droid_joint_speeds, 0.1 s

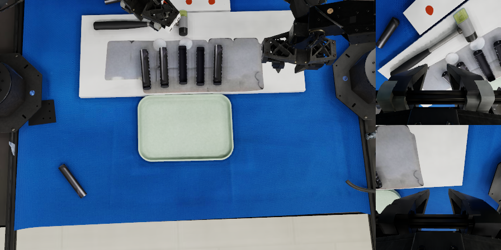R joints -8 -16 47 3 59 85, 22 -236 95, -4 0 -100, -8 -100 1, 36. L joints 21 15 10 2 65 -34, 152 89 91, 4 2 -100, -58 -81 -4, 36. Camera -268 10 925, 19 -1 -98, -4 -100 0

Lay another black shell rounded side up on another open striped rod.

[0.00, 0.00, 0.00, 0.00, 0.00, 0.00, 0.43, 0.30, 0.00, 0.00, -0.05, -0.01, 0.94, 0.42]
